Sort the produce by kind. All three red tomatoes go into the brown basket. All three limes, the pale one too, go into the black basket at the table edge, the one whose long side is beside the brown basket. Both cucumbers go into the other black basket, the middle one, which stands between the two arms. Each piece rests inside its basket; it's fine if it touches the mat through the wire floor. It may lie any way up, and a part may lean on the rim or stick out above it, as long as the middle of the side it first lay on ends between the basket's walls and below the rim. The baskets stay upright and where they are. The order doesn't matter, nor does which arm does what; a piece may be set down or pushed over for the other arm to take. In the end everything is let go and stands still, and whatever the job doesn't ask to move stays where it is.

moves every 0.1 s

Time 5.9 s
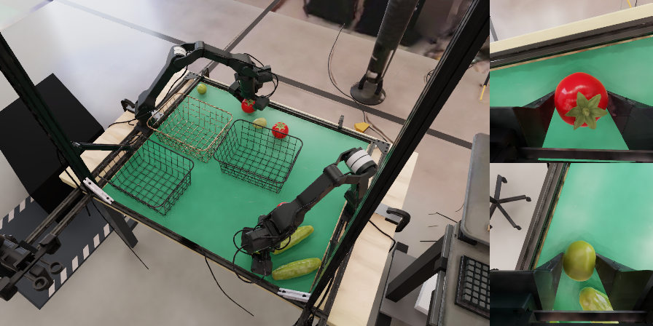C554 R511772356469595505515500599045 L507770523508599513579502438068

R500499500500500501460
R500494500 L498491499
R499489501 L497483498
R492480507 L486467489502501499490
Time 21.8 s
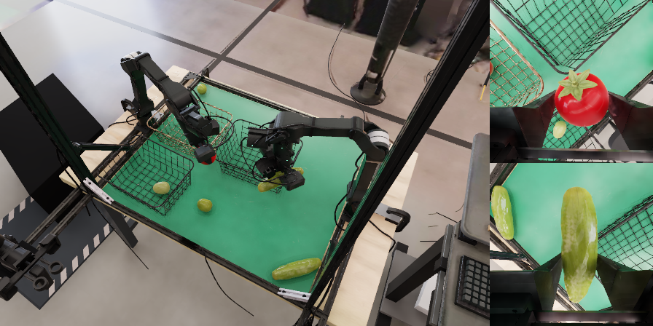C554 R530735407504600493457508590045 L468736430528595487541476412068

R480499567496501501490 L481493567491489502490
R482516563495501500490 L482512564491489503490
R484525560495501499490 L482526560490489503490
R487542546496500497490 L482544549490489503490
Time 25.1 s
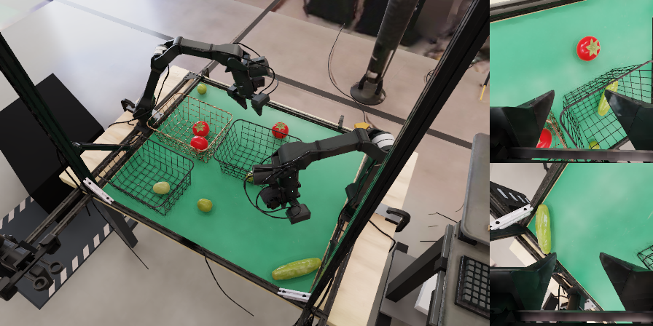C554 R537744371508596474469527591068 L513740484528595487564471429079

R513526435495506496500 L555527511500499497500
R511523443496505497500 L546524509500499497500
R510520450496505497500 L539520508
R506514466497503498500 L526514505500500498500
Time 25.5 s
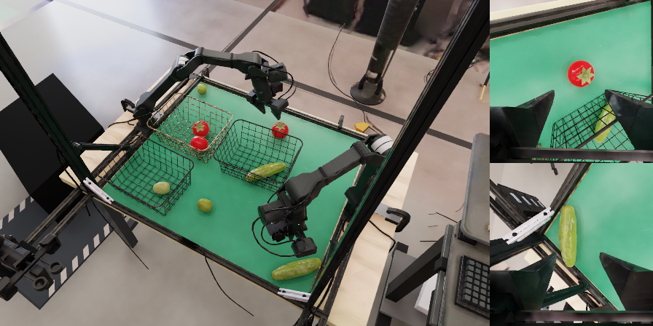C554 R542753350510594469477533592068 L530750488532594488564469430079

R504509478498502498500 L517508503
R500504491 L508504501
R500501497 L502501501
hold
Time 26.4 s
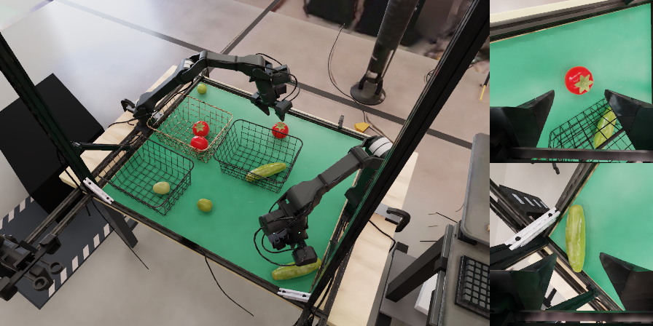C554 R542756346511594467478534591068 L534753489533594487564468430079

R502526491 L512529495
R503532488 L515538492
R504529489500499500500 L513534494
R504522492499498501500 L510526496
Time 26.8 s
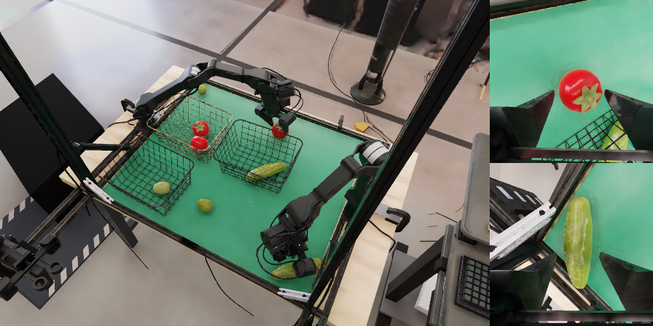C554 R544768341511594468478534591068 L538766486532594487563468429079

R503514495 L507515498
R501509497 L505509498
R500504498 L502505499
R501502500
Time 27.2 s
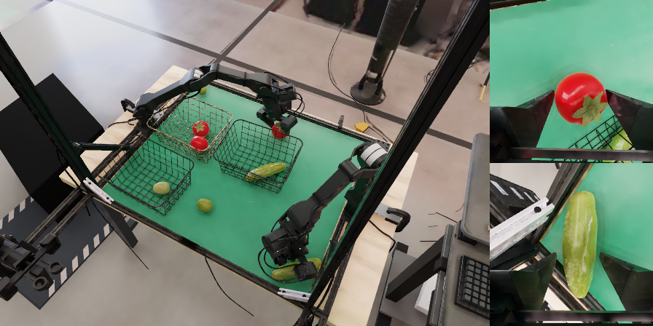C554 R544771340511594468476534591068 L540770485532594487563468429079

hold
hold
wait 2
R500500499500500500460 L500500501500500500460
R500500499500500500460 L500500500500500500460
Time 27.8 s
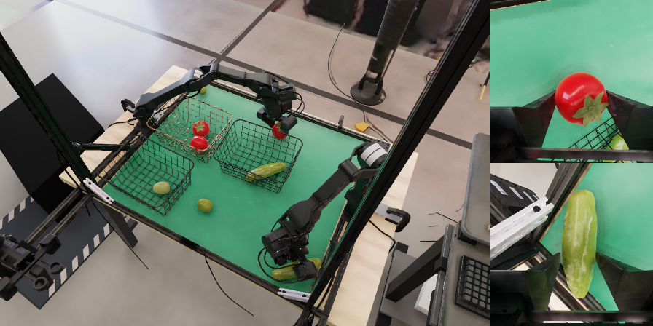C554 R544771341511594468477534591050 L540770485532594487563468429068

R500499500500500500460 L500500500500500500460
R500500500500500500460 L500500500500500500460
R500500500500500500460 L500500500500500500460
R500500500500500500460 L500500500500500500460
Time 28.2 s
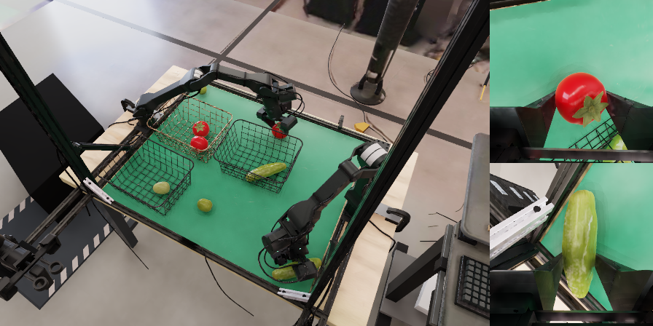C554 R544771340511594468477534591044 L540770485532594487563468429065

hold
R497493504 L497494501
R494487508 L495487501
R488475524503501500490 L483474502501502502490
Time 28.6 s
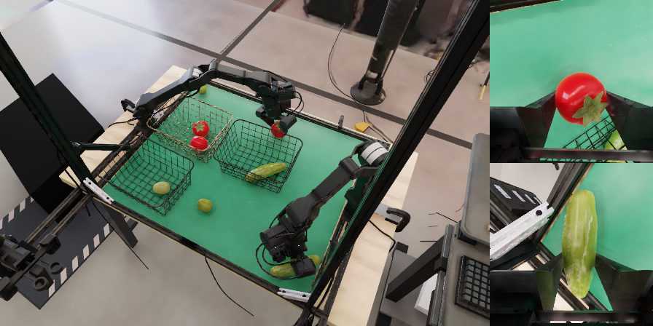C554 R542767343511594468477534591044 L538767485531594487564469429064

R486467538505501500490 L472463504502504504490
R484463551506502501490 L459459507503506506490
R487464557506501501490 L452460508503507507490
R486465559506501502490 L448463507503507507490
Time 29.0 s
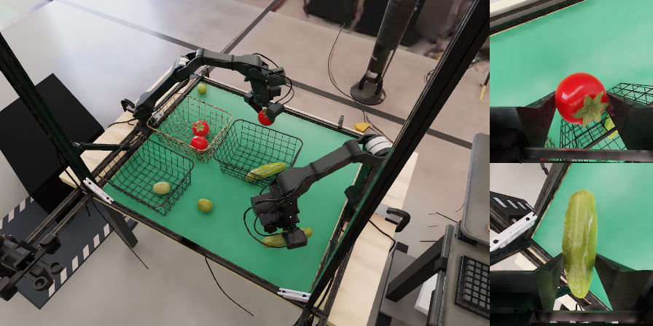C554 R536753363509596475479527594044 L522750488523597488560476423064

R487466560507501503490 L447464506503507507490
R488466561507501503490 L444468503503508508490
R488467561507500503490 L442471500503508508490
R488471562507500503490 L439480496503508508490
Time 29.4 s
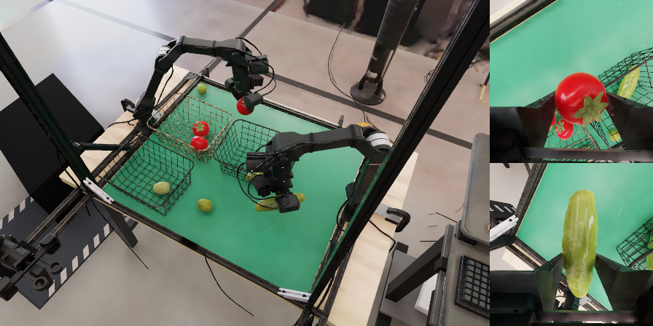C554 R530739387505599483479517596044 L500737488511599490553485417064

R487474563508501503490 L437487494502509508490
R487483566508500504490 L436500493502509508490
R487490568507500505490 L436509493502509508490
R485504567507498505490 L438519493502509508490
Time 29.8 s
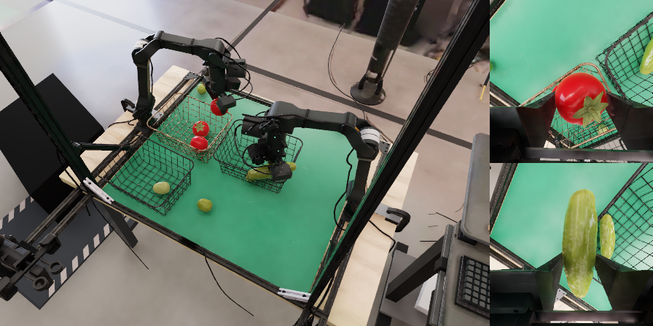C554 R525734414499600493478506597044 L474737485499600492544493410064

R483511566507497506490 L441524494501509508490
R481525562508495504490 L443530495500509508490
R479533557509493503490 L444533496500508508490
R476544547509491501490 L449538495500508507490
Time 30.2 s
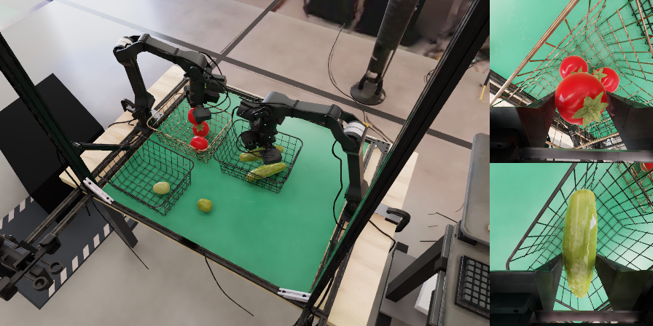C554 R517744438493600504471495596044 L451749484487599494533499406064

R475549541509490499490 L454541495500507507490
R478547529508491498490 L467538495500505505490
R483541521507493497490 L478534496500503504490
R489531512504495498490 L489526497
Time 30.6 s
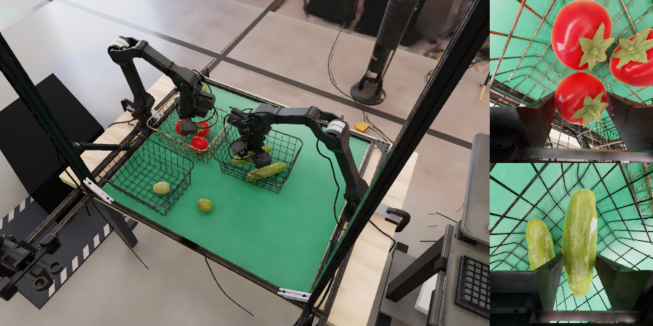C554 R509762448495599513460486591044 L439764482480598495527500404064

R493525507502497499490 L494522498500501501490
R496516504 L498514499
R498510503 L499509500
R500504501 L500504500
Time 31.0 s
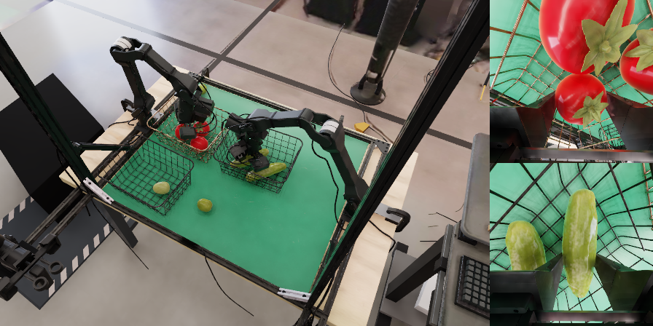C554 R507768449495599514458486590044 L437769481479598495526501403064

hold
hold
hold
hold
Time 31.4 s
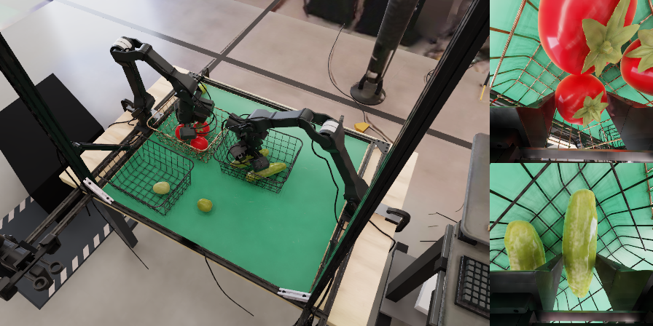C554 R507769449495599513458486590044 L437769481480598495526501403064

R500500501500500500517 L500499500500500500517
R500500500500500500517 L500499500500500500517
R500496499500500500515 L501492501500500500515
R501493499 L501485502501499500500
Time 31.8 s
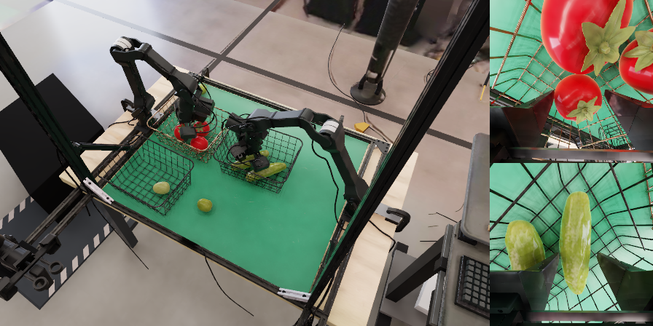C554 R508768449495599513458486590060 L438767482479598495526501404079

R502483498501501502500 L502470512502493499500
R503474497501502503500 L503458523504487498500
R508465495501508508500 L504451535505481497500
R511460493501513513500 L505450541506478497500
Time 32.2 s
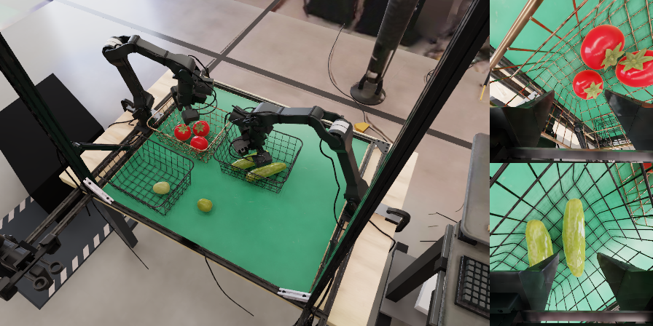C554 R509758448491598515462483591060 L439753489482598496541504409079

R513456492501517517500 L507456548505475496500
R514456492501519519500 L508462553504475495500
R513459492500517518500 L511479559503476495500
R511463492499516517500 L513492561502478494500
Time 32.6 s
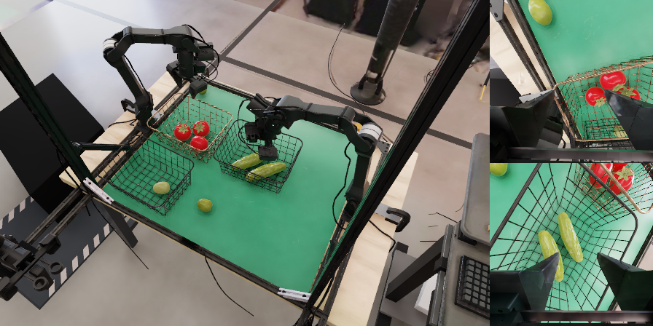C554 R515739445470593522495475597060 L443739514490599496573505432079

R509470494498512514500 L514510561502479496500
R508476495498509511500 L514521560502481496500
R505485497499506507500 L513529559502481497500
R503490498499504504500 L512530557503481497500
